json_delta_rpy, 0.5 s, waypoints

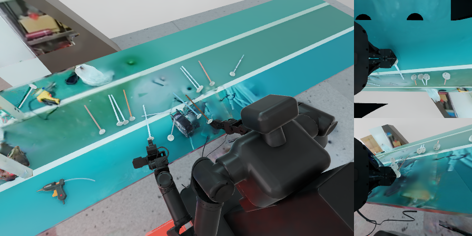R 335 -83 32, 71 25 -66, -69 7 -72, 0. L 411 326 27, 73 -15 -67, 65 -14 74, 0. Camera -60 403 1057, 45 -25 -85, -48 -88 0

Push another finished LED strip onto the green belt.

{"right": {"position": {"x": 28.6, "y": 0.7, "z": -8.3}, "rotation": {"roll": 0.0, "pitch": 0.1, "yaw": -0.1}}, "left": {"position": {"x": 28.7, "y": -7.6, "z": -7.1}, "rotation": {"roll": 0.0, "pitch": -0.2, "yaw": -0.2}}}
